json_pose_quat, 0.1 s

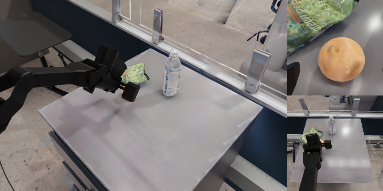R 598 110 69, 69 13 -71, 18 -98 -1, 80. Camera 182 -400 649, 52 50 -69, 70 -72 0
{"arm": {"position": [0.598, 0.110, 0.069], "rotation": [0.038, -0.922, -0.081, -0.378], "gripper": 0.080}}

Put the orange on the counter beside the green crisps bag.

{"arm": {"position": [0.582, 0.107, 0.106], "rotation": [0.037, -0.922, -0.081, -0.377]}}
